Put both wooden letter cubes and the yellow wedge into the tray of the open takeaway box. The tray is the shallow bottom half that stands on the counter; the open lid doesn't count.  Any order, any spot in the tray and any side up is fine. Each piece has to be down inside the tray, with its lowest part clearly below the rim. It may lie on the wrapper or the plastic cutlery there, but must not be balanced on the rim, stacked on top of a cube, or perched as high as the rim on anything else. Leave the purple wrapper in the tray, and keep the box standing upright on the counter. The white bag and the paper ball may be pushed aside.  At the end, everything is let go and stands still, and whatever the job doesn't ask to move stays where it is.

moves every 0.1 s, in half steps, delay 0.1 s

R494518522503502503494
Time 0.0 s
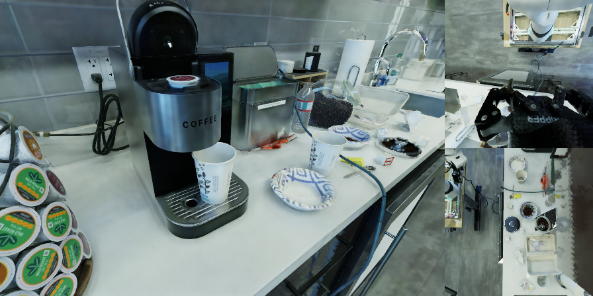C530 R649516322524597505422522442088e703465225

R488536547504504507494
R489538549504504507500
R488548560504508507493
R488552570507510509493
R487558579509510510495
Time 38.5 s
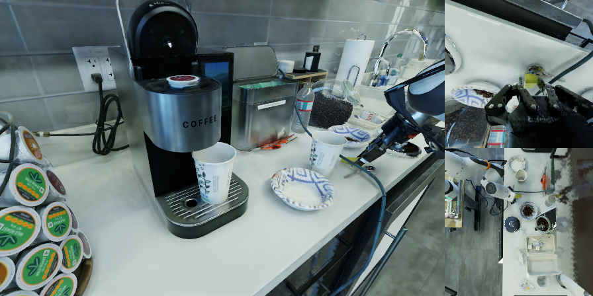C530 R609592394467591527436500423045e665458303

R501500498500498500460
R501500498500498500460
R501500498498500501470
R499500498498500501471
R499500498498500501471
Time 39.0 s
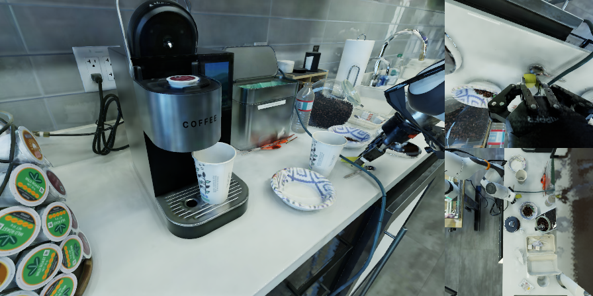C530 R609592394467591527437501422030e665457301

R499472498
R499444498
R504402501500502500490
R510366497501506502490
R529350508501510504490
R548348516501514504490
R566388527499514504490
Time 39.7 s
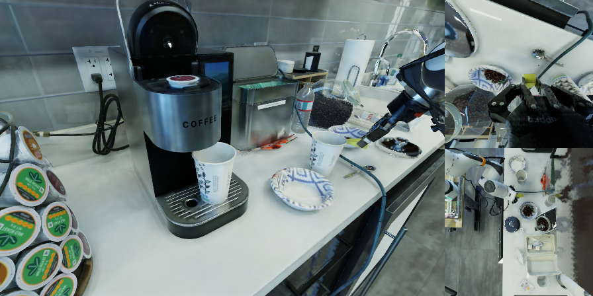C530 R610575399466589531435502424030e668454294

R574430535499514504490
R578464542497514503490
R554488529496508501490
R551496533497506503490
R549498540497506505490
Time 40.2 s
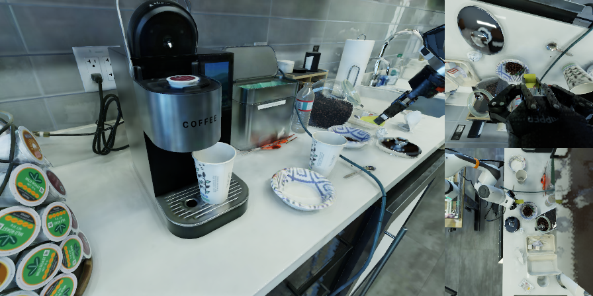C530 R623562408467587537428503430030e671451287

R558500552499508504490
R545502541497506505490
R545502548497506505490
R546500554500506506490
R553498564500506506490
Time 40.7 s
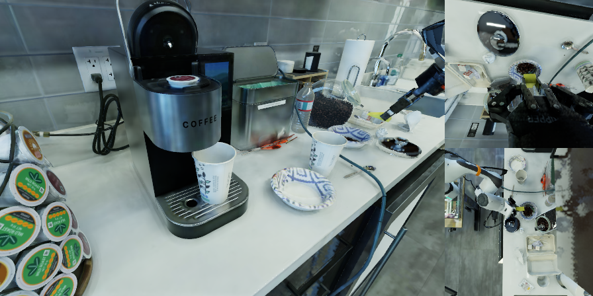C530 R633561416468586540424503435030e673452291

R541500549499504504490
R538502556497504505490
R536502561498504507490
R539500572500506506490
R530500556500504506490
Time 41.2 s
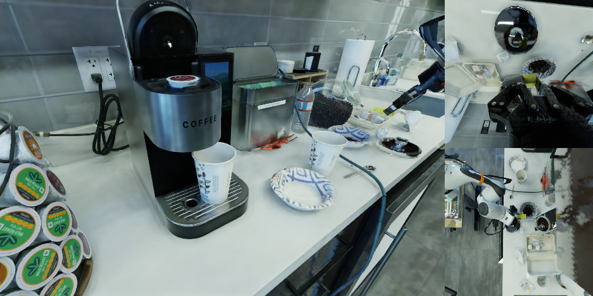C530 R642561427468584544421503439030e674454298

R528502563500504506490
R526502570498504507490
R531500581500506506490
R522500564497504505490
R519502569
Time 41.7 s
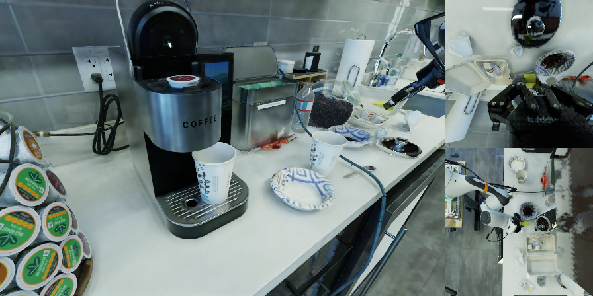C530 R649560440469582548418502443030e675458305

R517502576
R520500588497500503490
R517504568
R514506573
R510508580494500500490
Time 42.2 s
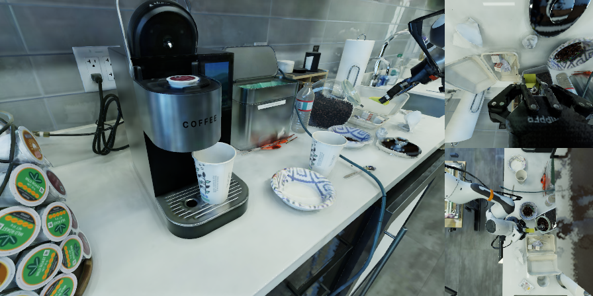C530 R654559453468581549418502443030e676464314

R509504591494500500490
R506504573494500500490
R505506577494500500490
R505508584494500500490
R506506594494500500490
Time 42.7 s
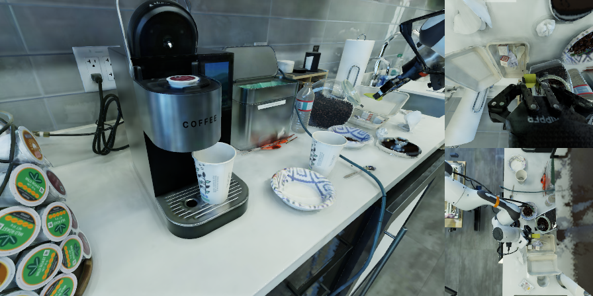C530 R655559467467581549418501443030e676472324

R505506576494500500490
R506516579493500498490
R505522584493500498490
R506524594493502498490
R505522576495502497490
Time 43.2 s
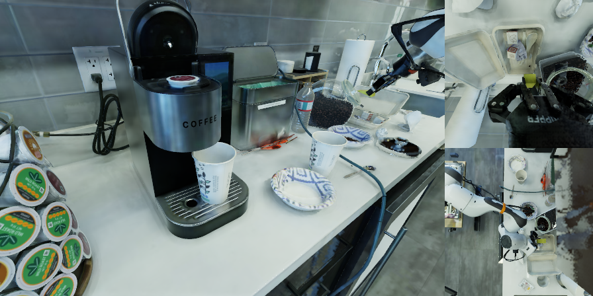C530 R657559481466581549418501443030e676483333

R504540565
R502554553
R502558545493500498490
R501554539493500498490
R500544531495502497490
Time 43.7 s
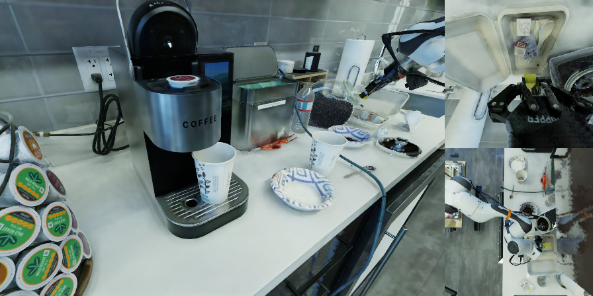C530 R658567492466581548418500442030e676499342

R500536523495502497490
R497530511495502497490
R495526505495500495490
R496524501495500495490
R496524499493500496490
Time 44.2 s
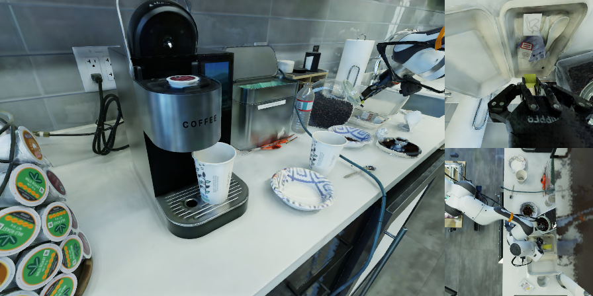C530 R658572495466580549418500443030e677507345

R495524497493500496490
R495526497493500496490
R496520495493502498490
R496514495493502498490
R496508495495502497490
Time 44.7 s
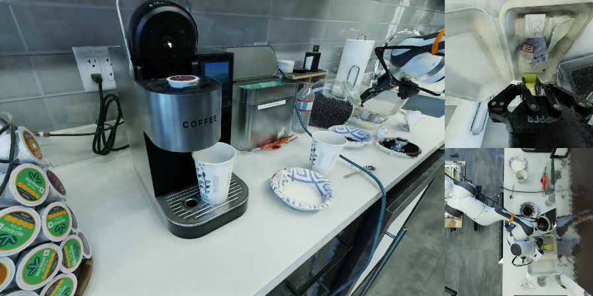C530 R658576496466580549418500443030e677510346

R496506495495500497490
R495506495495500497490
R494506493495500497490
R494506493495500497490
R494506493495500497490
R494506493495500497490
R494506493495500497490
R494506493495500497490
R495504495
R495502497
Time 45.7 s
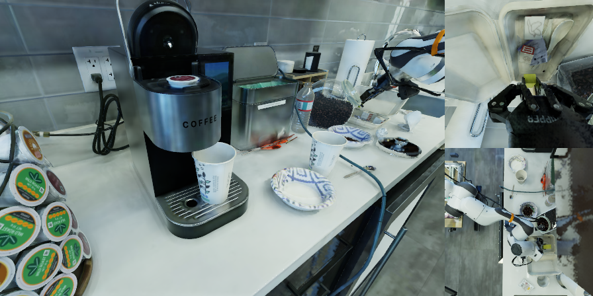C530 R658576495467581548418500443030e677510346

hold
hold
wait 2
R497526505
R496548509502502501490
R497560511505502503490
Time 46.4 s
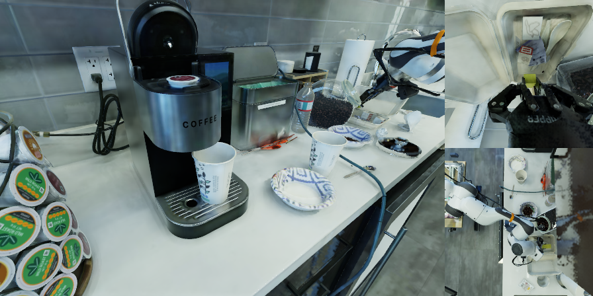C530 R657577495467582547418500443030e676511346

R499564513507502504490
R500546515509500504490
R502530514509500504490
R503510512509498502515
R503500510507498502515
